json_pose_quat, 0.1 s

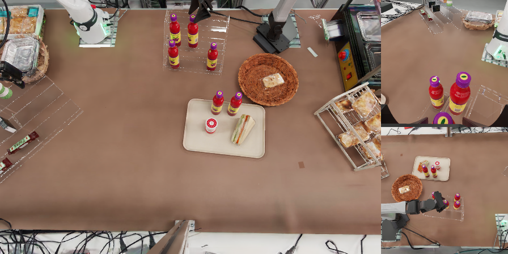R 395 -178 259, 87 -16 -47, -19 -98 -1, 52. Camera 844 473 1049, -18 -28 -94, -83 56 -1
{"arm": {"position": [0.395, -0.178, 0.259], "rotation": [0.046, 0.853, -0.083, 0.514], "gripper": 0.052}}

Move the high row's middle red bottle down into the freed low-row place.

{"arm": {"position": [0.398, -0.178, 0.254], "rotation": [0.043, 0.854, -0.083, 0.512], "gripper": 0.053}}
